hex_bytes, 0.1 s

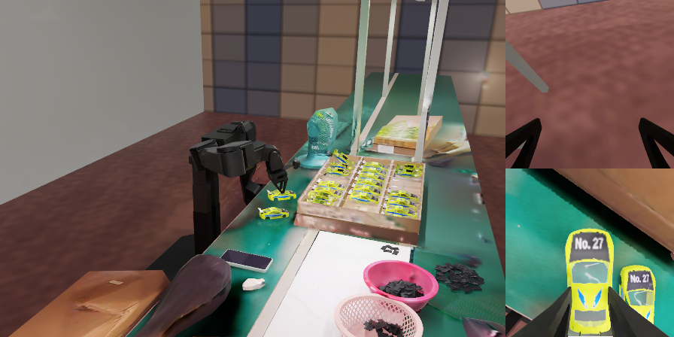R 121 732 1748, 25 97 6, 23 0 -97, 35. L 431 1043 2078, 82 53 -22, -34 12 -93, 99. Base. Camera 815, 0 34 94, 100 0 0

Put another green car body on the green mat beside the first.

7CF7FA86780E7E77FDFFF800800800800800800027800800800
